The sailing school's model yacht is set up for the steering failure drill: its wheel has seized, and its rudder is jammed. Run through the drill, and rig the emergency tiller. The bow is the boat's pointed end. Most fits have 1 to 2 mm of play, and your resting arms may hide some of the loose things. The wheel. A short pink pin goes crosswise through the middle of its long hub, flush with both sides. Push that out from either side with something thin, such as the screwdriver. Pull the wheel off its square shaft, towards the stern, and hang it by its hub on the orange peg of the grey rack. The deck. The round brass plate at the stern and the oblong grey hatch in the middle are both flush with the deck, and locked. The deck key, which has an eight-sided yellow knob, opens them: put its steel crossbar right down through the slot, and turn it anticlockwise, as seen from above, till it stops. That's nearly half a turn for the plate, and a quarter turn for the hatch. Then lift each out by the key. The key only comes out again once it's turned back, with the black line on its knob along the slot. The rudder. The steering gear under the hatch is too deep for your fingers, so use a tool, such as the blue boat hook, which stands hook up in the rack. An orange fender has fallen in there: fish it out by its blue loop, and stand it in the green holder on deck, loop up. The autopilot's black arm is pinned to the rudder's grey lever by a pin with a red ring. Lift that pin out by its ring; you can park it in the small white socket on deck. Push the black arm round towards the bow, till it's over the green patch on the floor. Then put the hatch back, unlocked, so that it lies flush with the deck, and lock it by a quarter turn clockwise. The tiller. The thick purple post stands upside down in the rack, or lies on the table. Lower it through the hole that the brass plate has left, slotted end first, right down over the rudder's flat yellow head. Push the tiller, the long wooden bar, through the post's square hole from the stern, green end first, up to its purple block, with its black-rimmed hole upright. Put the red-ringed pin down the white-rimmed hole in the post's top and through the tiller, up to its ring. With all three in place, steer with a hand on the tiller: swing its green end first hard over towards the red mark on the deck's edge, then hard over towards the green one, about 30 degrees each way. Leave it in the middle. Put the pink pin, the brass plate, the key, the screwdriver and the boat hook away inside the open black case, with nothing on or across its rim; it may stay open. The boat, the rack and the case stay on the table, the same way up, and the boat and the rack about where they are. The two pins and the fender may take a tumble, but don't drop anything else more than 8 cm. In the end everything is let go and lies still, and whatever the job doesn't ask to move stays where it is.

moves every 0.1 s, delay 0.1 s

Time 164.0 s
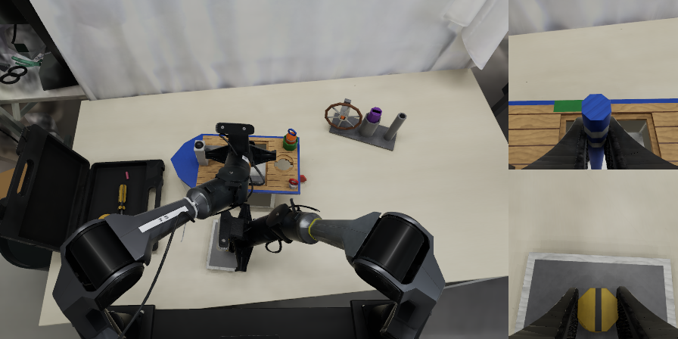C563 R479705298439579501503501600026 L491673356503562578600498497012

hold
hold
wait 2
R500498500 L502500499
R499496499 L503499499
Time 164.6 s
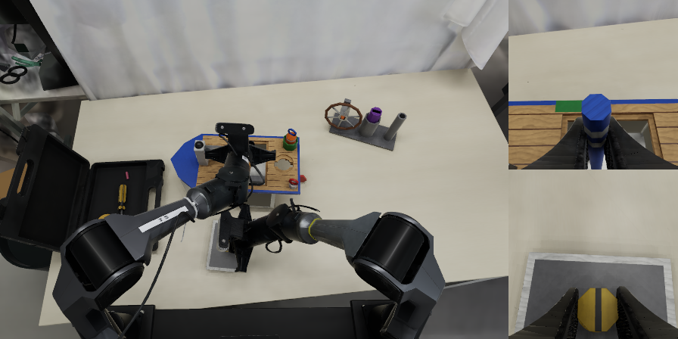C563 R479705298439579501503501600026 L491673356503562578600498498012

R499491499 L504496498
R499487499 L505493498
R499483500 L505482498
R498479501 L505471497
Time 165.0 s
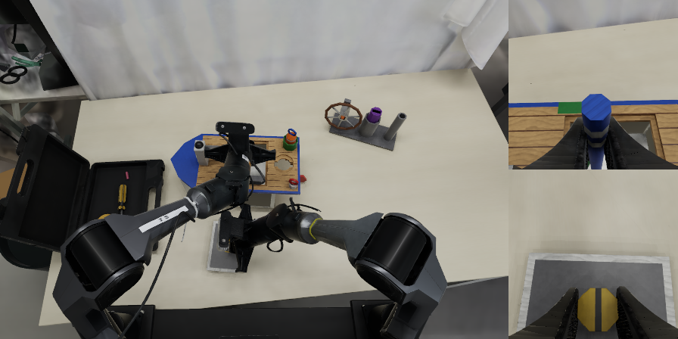C563 R479704297440580500504502600026 L491672356501562578600501498012

R498478501 L505458497
R497477502 L506448496500501497490
R497477502 L506444495500502497490
R497477503 L505444495500502497490
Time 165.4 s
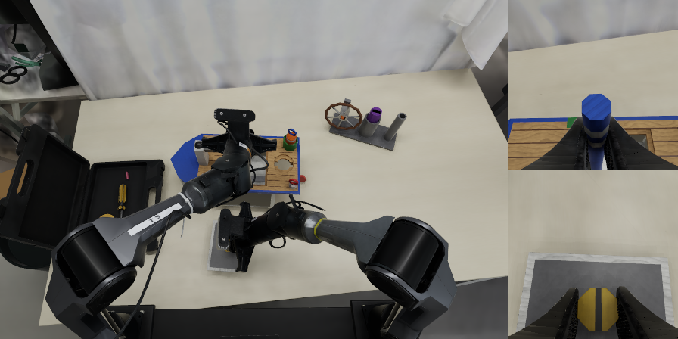C563 R479699297440580500503503600026 L490660357500562578600502499012

R496471504501500503490 L505445494498501493490
R495466506501500504490 L505446493497499489490
R495452508501499506490 L507445488494495477490
R496441509501498507490 L509445485491491467490
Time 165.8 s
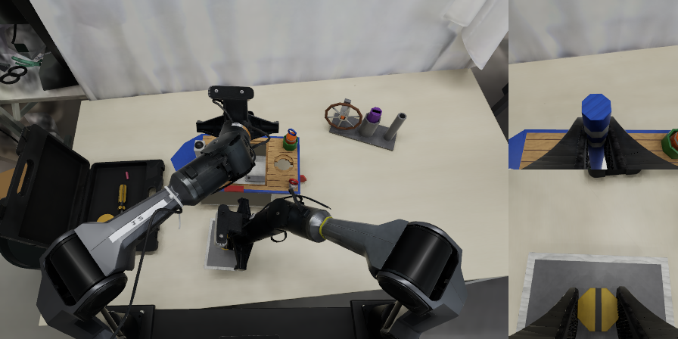C563 R478692297439579498501504600026 L491643356501564577600497501012

R502433509501498506490 L508446484488488459490
R507431509501498505490 L507448483487487455490
R516433509501500501490 L500458485488485455490
R522436510502501499490 L494465487489484456490
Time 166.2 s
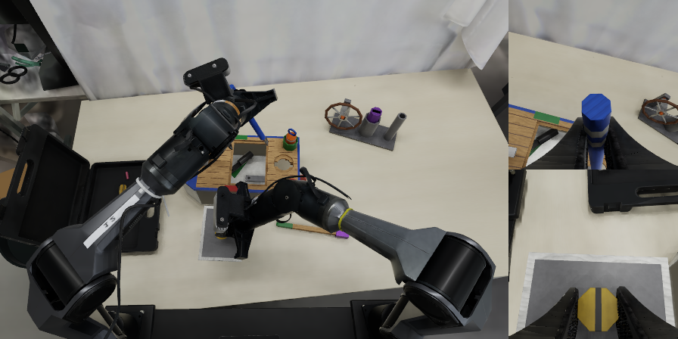C563 R479672299435576495498505600026 L492628352517568571589459518012

R527445516503503498490 L483478491490483459490
R528452521504505497490 L476489495491482460490
R526463530504506498490 L463503499491478460490
R524470536504507499490 L453512502491475458490
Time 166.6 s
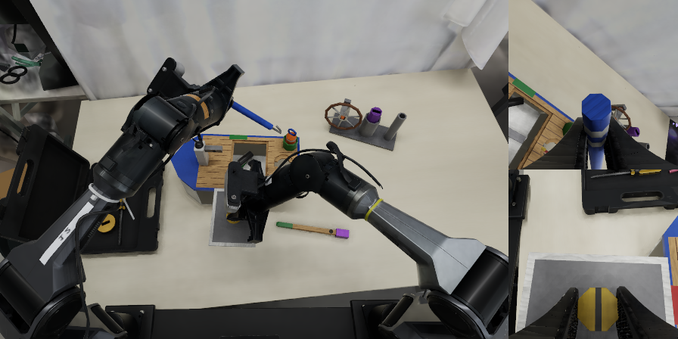C563 R488655306439579498501503600026 L481624349529566569554429545012

R521479544504506501490 L444516503491472456490
R518487550503505501490 L440516504491471455490
R514498553503502501490 L438516505491470455490
R511504553503500502490 L437515505492469455490
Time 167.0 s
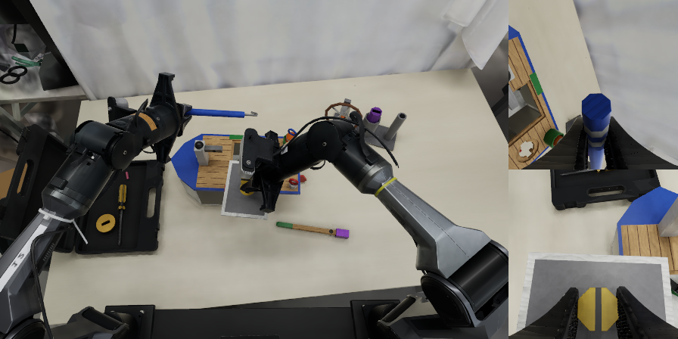C563 R495651321440580503507502600026 L459633348532561572500424565013

R505511551503498502490 L435516506492469456490
R499515550502497503490 L433516506493469457490
R493522546501496503490 L433517506492469458490
R490527543501495502490 L434519505492468459490
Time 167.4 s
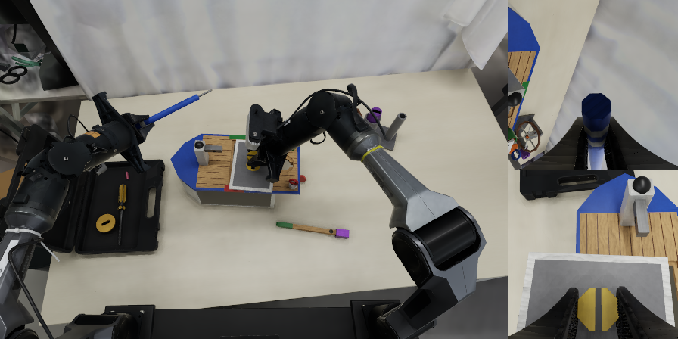C563 R496657336440580502505501600026 L439641347533555577450441564013

R490527534501495502490 L442526498490470462490
R492526527501495503490 L450535492487472465490
R494520517502497503490 L462547484484476469490
R495515511502499503490 L470554478482477472490
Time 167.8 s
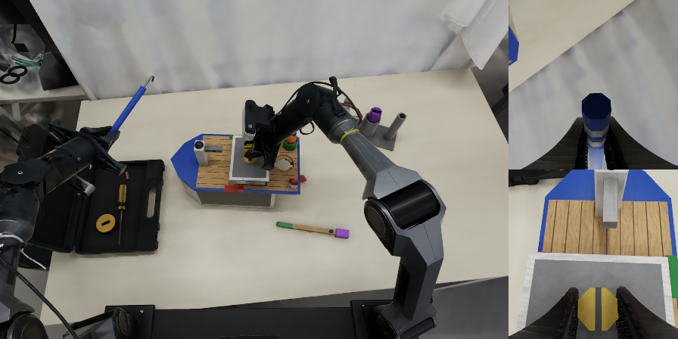C563 R494670346441581497500503600026 L419650345526552581414474544013

R495507507502500504490 L482561470480480475490
R495503506502501504490 L488566465479481477490
R496500505502501503490 L493569462478483479490
R497498505503501503490 L494570460478483480490
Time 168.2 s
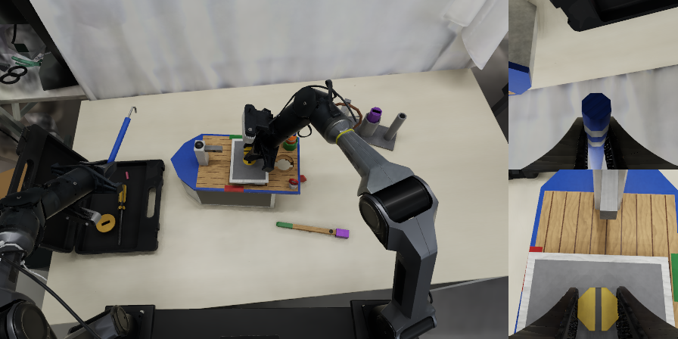C563 R493674347441581495498504600026 L413670333525563574404506527013

R497496505503501503490 L495568460479483481490
R497496505503501503490 L495568461479483481490
R497495505502502503490 L496560470484487485490
R497495504502502503490 L496553478488490489490
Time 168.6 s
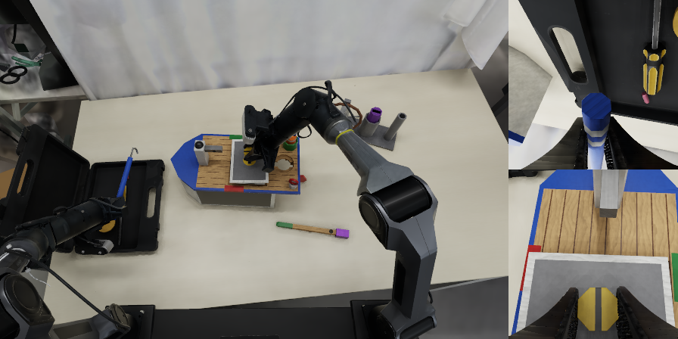C563 R493674347441580496497503600026 L413693320529573562405531507013

R498495503502501503490 L497542489493493494490
R499496502 L498536495497495498490
R499496502 L498526498498496500490
R500496501 L497519498498496501490
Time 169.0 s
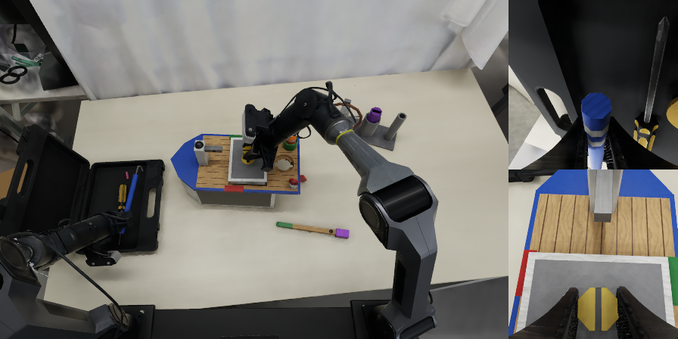C563 R493674348439579497498502600026 L413706316532575558408538501013

R500496500 L498512497498496500490
R500497500 L499508496498497500490
R500498500 L500506495497497499490
L500506496497497499490
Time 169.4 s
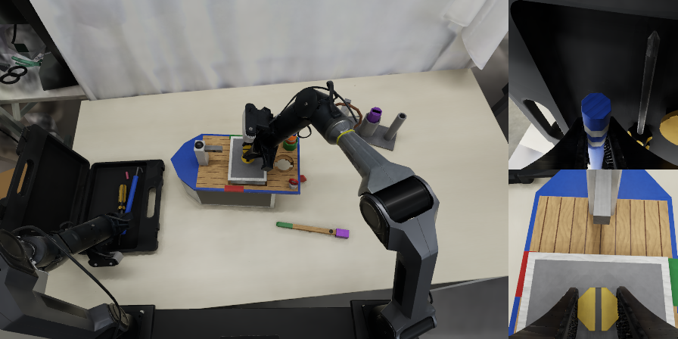C563 R493673348439579498498502600026 L412708316530575559407537501013

L500506496497497499490
L500505496497497499490
L500504496498498499490
L500503497
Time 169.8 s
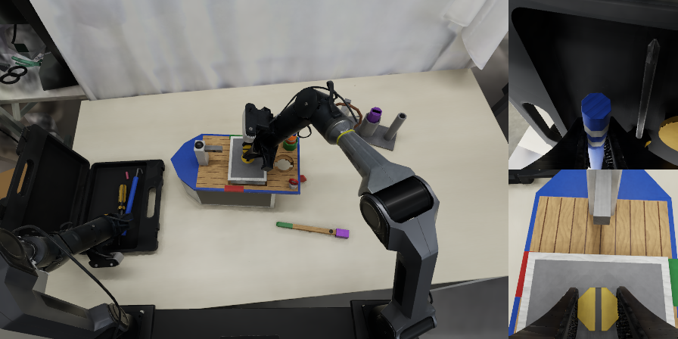C563 R493673348439579498498502600026 L412709316530575558407538499013

L500502499
hold
hold
hold
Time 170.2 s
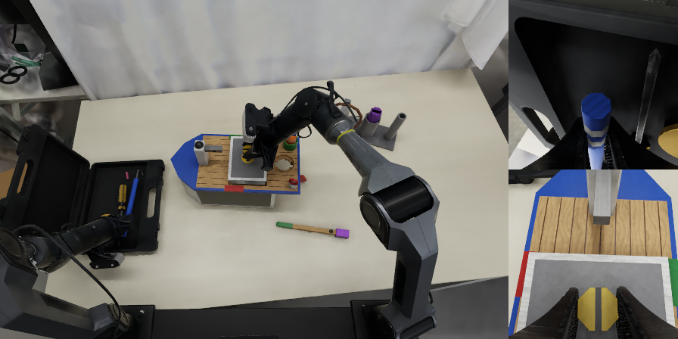C563 R493673348439579498498502600026 L413709315530576558408538498013

hold
R499500500 L500500500500500500514
R499500499500501499490 L500500500500500500514
R499501499501501499490 L500494500500500500511
R499503498502502499490 L499489500
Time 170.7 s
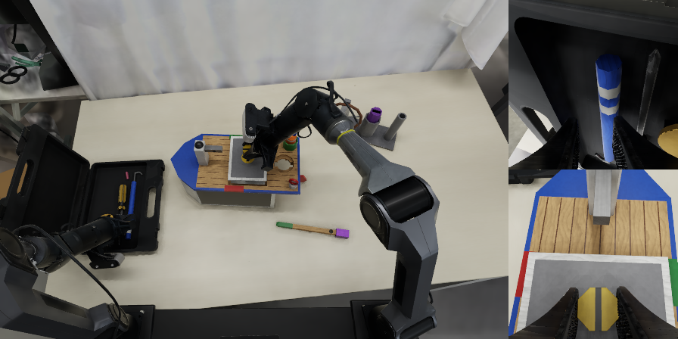C563 R493673348438579498498501600026 L413709315530576558408539497025

R500504498 L499478500
R500504499 L498468501
R499503499 L497469502
R499503498 L497474503
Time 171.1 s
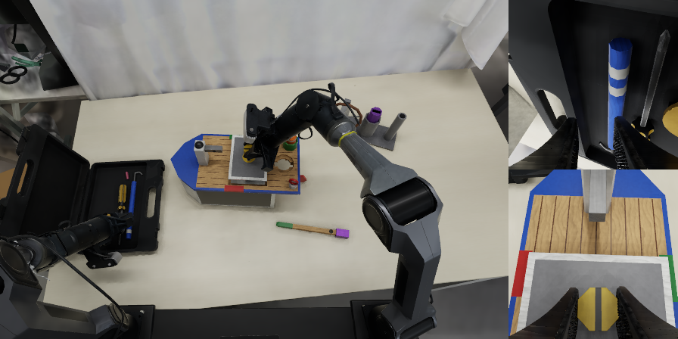C563 R493674348438579501501500600026 L413702314530576557408539496025

R499503498 L499483503
R499502498 L499489504
R498503498 L499492504
R499504498 L499493504
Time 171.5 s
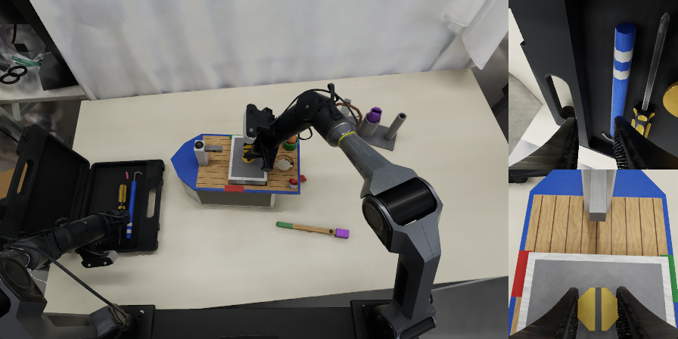C563 R493674348439579501501500600026 L413700314530577557408539496025

R500507499 L499493504
R500509500 L499493504
R500510500 L499494504
R500511500 L499497502
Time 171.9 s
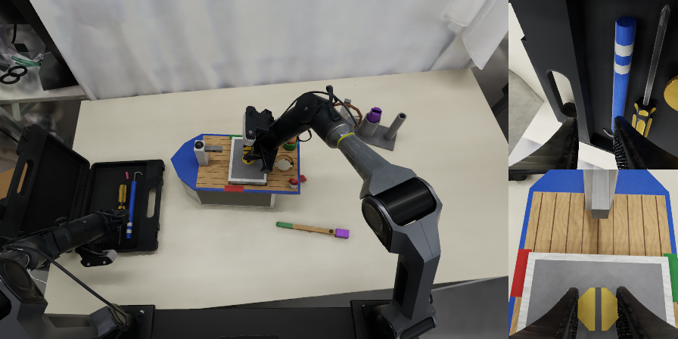C563 R493675348439579501501500600026 L412699315530576558408539497025

R499511500
R499510500
R498511500
R498511500
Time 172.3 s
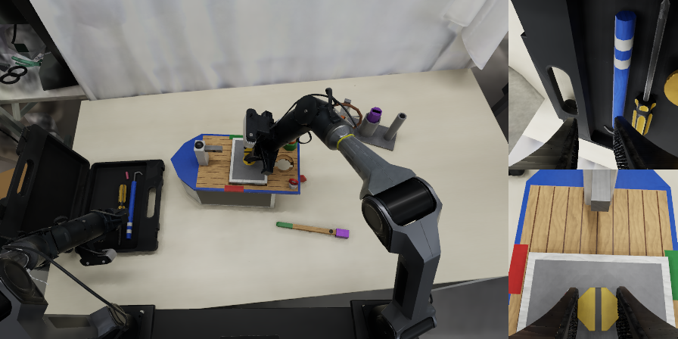C563 R493677348439579502501498600026 L412698315530576558408539497025

R498511500
R499510499
R499508499
R499507499
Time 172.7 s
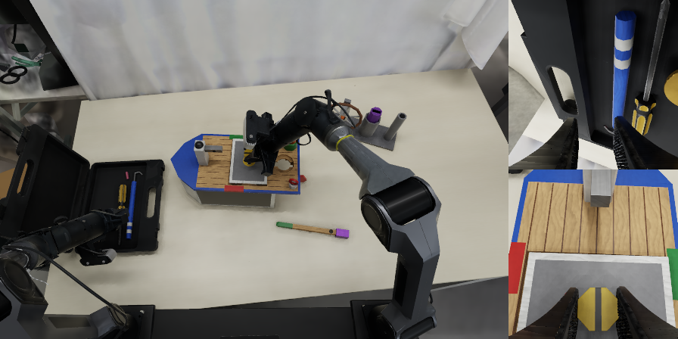C563 R493679348439579502500498600026 L412698315530576558408539497025

R499506499
R499506500
R499506500
R499505500
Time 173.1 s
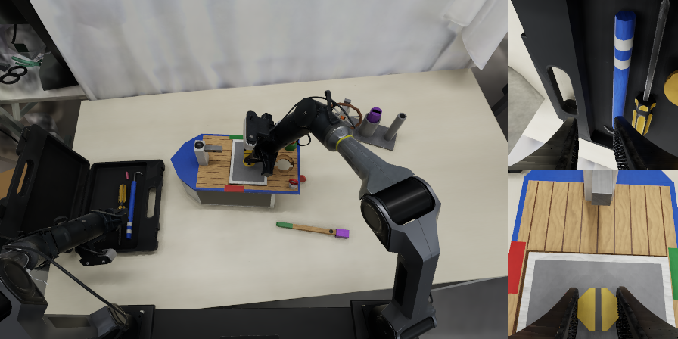C563 R493679348439579501500499600026 L412698315530576558408539497025

R499503500
hold
hold
hold
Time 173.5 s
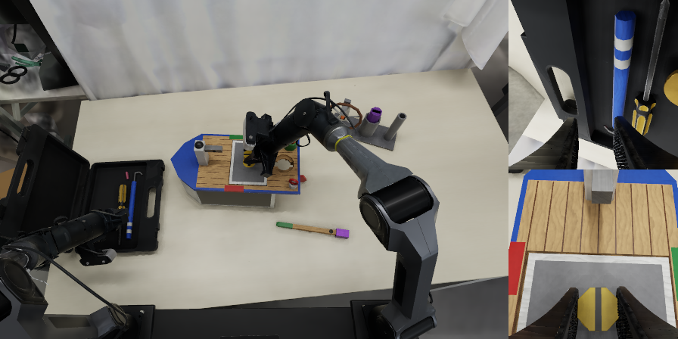C563 R493680348439579501501500600026 L412698315530576558408539497025

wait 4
R500500500500501500490
hold
R500500500500504499490
R500501500499506499490
R500500500499515499490
R501500500499522499490
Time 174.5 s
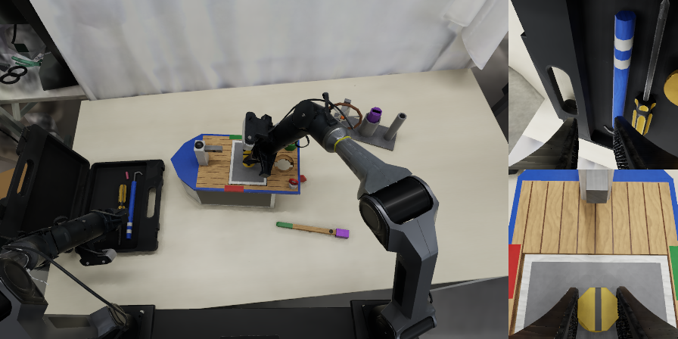C563 R493681348439579503505500600026 L412698315530576558408539497025

R502500501499530499490
R502500501499535500490
R502500502500539500490
R502500502500540500490
